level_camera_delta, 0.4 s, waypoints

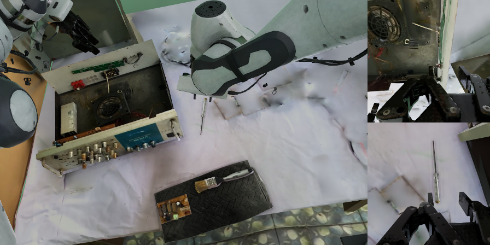R -56 739 524, -15 99 1, -96 -15 22, 48. L -416 637 707, 31 95 8, -24 0 97, 47. Camera 834, -14 85 50, 99 16 0

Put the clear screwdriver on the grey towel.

R496498509502496500501 L494516518500500497501
